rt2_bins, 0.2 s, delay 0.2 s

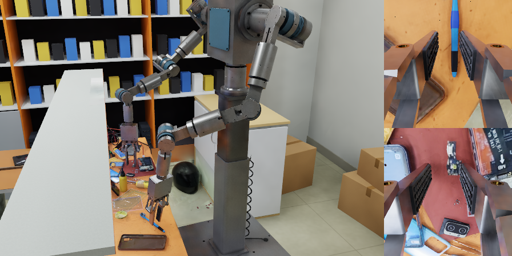R 464 -238 28, 0 -1 -100, -90 43 0, 34. L 497 329 41, 8 -24 -97, -94 -35 1, 24. Base. Camera 807 1513 863, -34 -87 -34, -93 37 0

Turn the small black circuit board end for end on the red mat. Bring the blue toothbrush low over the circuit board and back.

0 128 128 127 128 128 128 165 129 126 128 127 127 128 189 128 128 128
